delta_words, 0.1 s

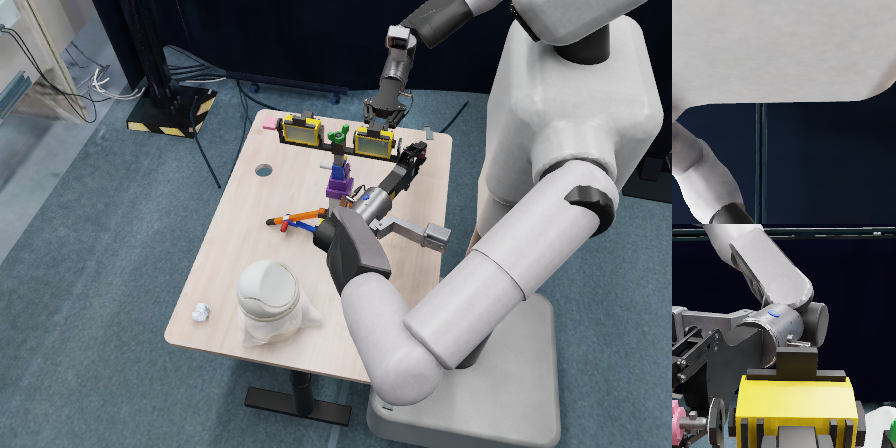R 88 751 803, -25 2 -97, -97 2 25, 22. L 167 755 733, 60 -1 80, 1 100 0, 29. Camera 1121, 0 80 60, 100 0 0

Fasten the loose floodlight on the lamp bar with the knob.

R right 0 tipaway 0 close 12 L up 2 away 1 tipaway 0 close 12
